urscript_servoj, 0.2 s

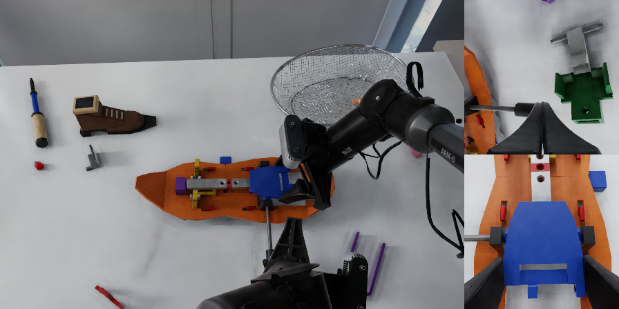R joints 10 127 -89 42 61 -104, 417 -110 61, -1 57 -82, 100 0 -1, 66. L joints -69 118 -84 25 48 17, 245 -90 80, 39 -10 -91, -90 17 -40, 0. Camera 83 -6 643, 56 -2 -83, -3 -100 0
servoj([0.1684, 2.2201, -1.5584, 0.7290, 1.0631, -1.8233]) # right
rq_move(87) # right
servoj([-1.2079, 2.0515, -1.4608, 0.4305, 0.8343, 0.2884]) # left
rq_move(255) # left

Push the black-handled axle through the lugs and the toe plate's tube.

rq_move(191) # right
servoj([-1.2082, 2.0574, -1.4656, 0.4331, 0.8560, 0.2860]) # left
